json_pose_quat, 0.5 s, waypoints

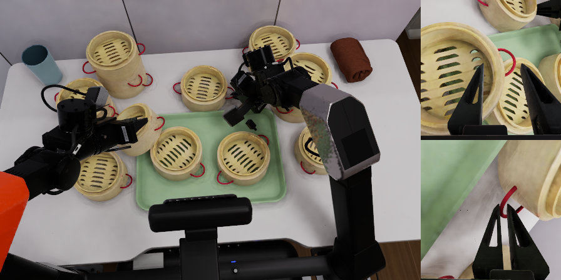R 464 -111 30, 42 46 -78, 51 59 63, 7. L 341 140 124, 60 -59 -54, -34 -80 49, 36. Camera -31 -15 832, 41 -1 -91, -7 -100 -2
{"right": {"position": [0.464, -0.111, 0.030], "rotation": [0.121, 0.334, 0.882, 0.309], "gripper": 0.007}, "left": {"position": [0.341, 0.140, 0.124], "rotation": [0.310, 0.875, -0.066, 0.366], "gripper": 0.036}}

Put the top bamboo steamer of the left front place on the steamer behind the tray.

{"right": {"position": [0.464, -0.111, 0.029], "rotation": [0.118, 0.335, 0.884, 0.305], "gripper": 0.000}, "left": {"position": [0.356, 0.119, 0.089], "rotation": [0.289, 0.886, -0.075, 0.355], "gripper": 0.031}}
